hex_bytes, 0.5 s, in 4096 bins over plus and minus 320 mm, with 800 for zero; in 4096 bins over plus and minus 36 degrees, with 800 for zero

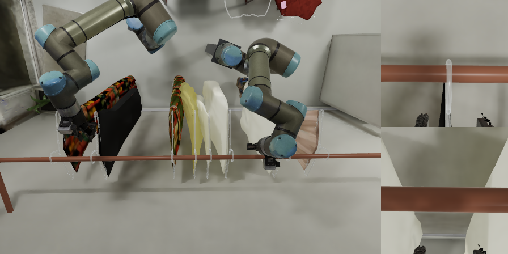R 324 912 -451, 4 89 -45, -100 3 -2, 38. L -427 894 -394, 0 48 -88, -100 0 1, 38. Camera 2011, 2 93 -36, 100 -2 0

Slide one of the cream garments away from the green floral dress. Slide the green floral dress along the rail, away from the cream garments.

7E69ED7D07B09537FF911800800800800800800911
